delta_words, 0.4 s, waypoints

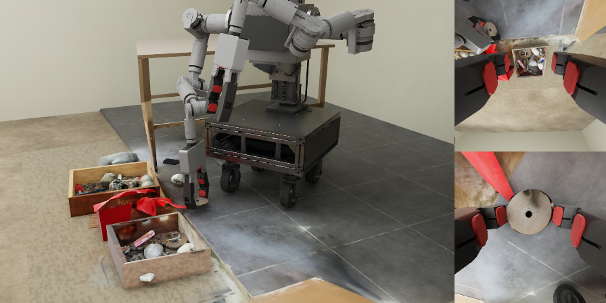R -141 916 1809, 8 100 -4, 39 0 92, 84. L -39 404 1517, -22 97 -10, 34 -2 -94, 106. Base. Camera 949, 0 34 94, 100 0 0

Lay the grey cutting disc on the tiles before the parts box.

R right 3 down 10 away 3 tipaway 1 open 22 L right 0 B500500500
